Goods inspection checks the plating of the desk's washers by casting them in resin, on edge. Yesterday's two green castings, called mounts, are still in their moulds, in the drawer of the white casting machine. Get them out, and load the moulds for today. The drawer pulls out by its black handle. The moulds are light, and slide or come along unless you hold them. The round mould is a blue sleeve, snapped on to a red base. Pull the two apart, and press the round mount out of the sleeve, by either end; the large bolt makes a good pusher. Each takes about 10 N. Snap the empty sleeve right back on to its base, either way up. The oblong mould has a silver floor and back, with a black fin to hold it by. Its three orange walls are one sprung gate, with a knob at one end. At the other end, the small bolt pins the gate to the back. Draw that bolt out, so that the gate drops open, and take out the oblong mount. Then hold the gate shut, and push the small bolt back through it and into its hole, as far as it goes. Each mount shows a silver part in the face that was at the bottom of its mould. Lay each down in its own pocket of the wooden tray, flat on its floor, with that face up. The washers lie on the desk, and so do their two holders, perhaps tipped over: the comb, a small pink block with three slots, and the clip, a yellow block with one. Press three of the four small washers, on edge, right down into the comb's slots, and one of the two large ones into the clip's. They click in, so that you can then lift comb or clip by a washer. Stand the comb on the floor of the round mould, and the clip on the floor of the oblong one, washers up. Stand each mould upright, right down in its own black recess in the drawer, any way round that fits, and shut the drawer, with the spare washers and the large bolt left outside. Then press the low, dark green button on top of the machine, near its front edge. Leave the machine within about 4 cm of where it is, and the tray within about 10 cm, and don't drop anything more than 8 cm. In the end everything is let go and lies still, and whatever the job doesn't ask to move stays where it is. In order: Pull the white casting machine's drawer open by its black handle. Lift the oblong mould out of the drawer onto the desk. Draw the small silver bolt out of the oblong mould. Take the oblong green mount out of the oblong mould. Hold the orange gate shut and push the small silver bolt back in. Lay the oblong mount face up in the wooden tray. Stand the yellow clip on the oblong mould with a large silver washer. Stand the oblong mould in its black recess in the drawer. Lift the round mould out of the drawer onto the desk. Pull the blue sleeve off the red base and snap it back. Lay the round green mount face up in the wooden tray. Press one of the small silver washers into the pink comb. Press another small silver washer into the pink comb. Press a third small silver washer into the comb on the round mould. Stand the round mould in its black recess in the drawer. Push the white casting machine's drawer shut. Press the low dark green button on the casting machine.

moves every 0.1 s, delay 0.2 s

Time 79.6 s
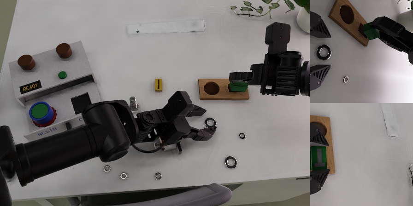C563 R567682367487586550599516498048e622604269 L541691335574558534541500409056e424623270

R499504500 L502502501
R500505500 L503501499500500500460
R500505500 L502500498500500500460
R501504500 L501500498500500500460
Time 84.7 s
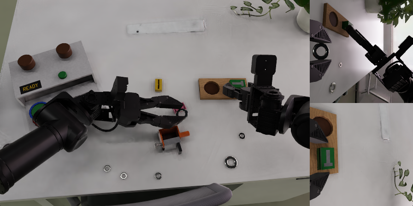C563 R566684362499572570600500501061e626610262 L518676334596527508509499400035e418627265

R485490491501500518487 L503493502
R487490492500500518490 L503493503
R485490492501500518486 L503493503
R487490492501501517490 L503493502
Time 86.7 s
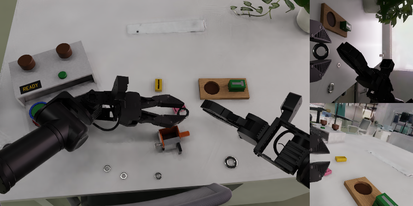C563 R535674340432534565545589502016e635611245 L519675335596526508508500400035e419627265

R497495501501500505500 L500498501
R498496501501501504500 L501498501
R497496501501501504500 L501498501
R497496501501500504500 L500498501
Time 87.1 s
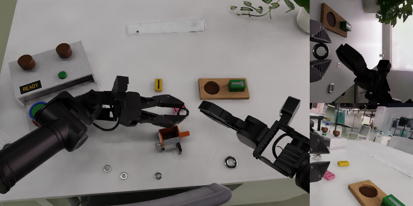C563 R533673338429528565538592502016e635612245 L519675335596526508508500400035e419627265

R499496503 L500498501
R502498505 L501498501
R502497505 L501498501
R502497505 L500498501
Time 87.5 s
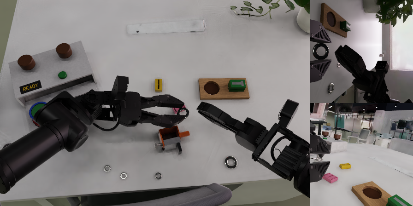C563 R531673337428525564534594502016e634612244 L519675335596526508508500400035e419627265

R502496504 L500498501
R502496504 L501498501
R502496505 L501498501
R502496505 L500498501
R502496505 L500498501
R502496505 L501498501
R502496505 L501498501
R502497504 L500498501
R501498503 L500498501
R501499502 L501498501
L501498501
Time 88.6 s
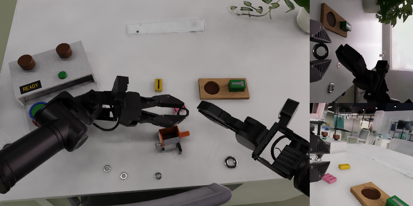C563 R532672338428525565534594502016e634613245 L519675335596526508508500400035e419627265

L500498501
L500498501
R493501500 L501498501
R488504498 L501498501
R486505497 L500498501
R492504497 L500498501
R494504498 L501498501
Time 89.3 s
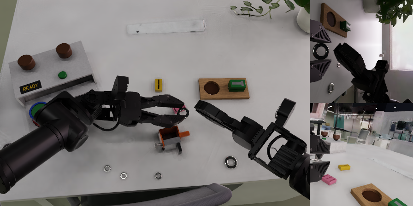C563 R529672338428524565534594503016e633614245 L519675335596526508508500400035e419627265

R493504498 L501498501
R492505498 L500498501
R493504498 L500498501
R494504498 L501498501
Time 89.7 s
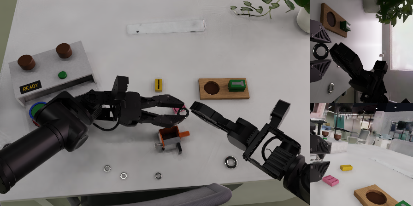C563 R526673338428524565534594503016e632617246 L519675335596526508508500400035e419627265

R495503498 L501498501
R496504498 L500498501
R497503498 L500498501
R498503498500500500484 L501498501
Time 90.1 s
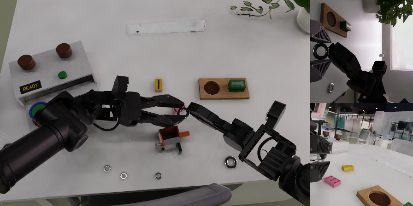C563 R524674338428524565534594503016e631618246 L519675335596526508508500400035e419627265

R499502498500500500484 L501498501
R499502498499500500490
R498500498
R498500498
